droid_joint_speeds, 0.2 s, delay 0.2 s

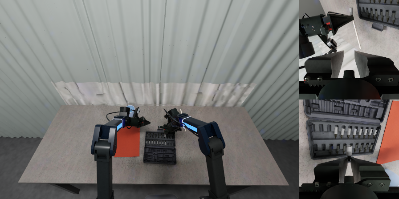R joints 18 128 88 -34 -15 20, 432 -63 112, 14 34 -93, -3 94 34, 6. L joints -5 124 82 -13 57 -13, 458 59 199, 19 -87 -46, 29 50 -82, 22. Camera -56 67 1016, 67 -2 -74, -3 -100 0

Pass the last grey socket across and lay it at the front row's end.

[0.03, 0.18, -0.11, 0.21, 0.09, 0.00, 1.00, 0.01, -0.01, -0.03, 0.10, -0.01, -0.07, 0.74]
